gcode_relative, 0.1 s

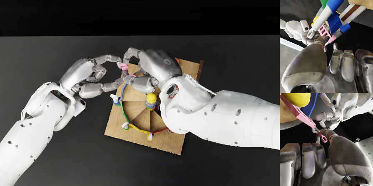R 486 78 248, 10 70 -71, -98 18 3, 11, tips -44 -85 192, -42 -103 193, -26 -77 96, -8 -80 90, 10 -86 79. L 485 92 198, 5 -96 -28, 100 6 -1, 29, tips -47 77 194, -46 113 194, -25 79 99, -6 81 93, 14 87 84. Camera 260 33 1030, 20 0 -98, 2 -100 0

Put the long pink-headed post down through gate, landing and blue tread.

T1 G91 G1 X0.2 Y0.1 Z0.3 A0.0 B0.0 C0.0 S0.0
T2 G91 G1 X0.0 Y13.6 Z10.6 A0.0 B0.0 C0.0 S30.8
